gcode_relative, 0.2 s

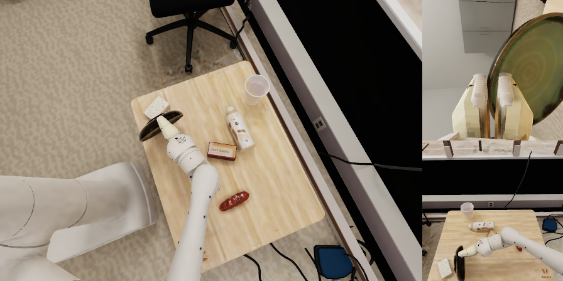R 378 146 193, -26 95 -16, 5 -16 -99, 18. Camera 443 -161 911, 10 24 -97, 93 -38 0

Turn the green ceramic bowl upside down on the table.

G91 G1 X0.3 Y0.2 Z0.5 A0.0 B0.0 C0.0 S0.0
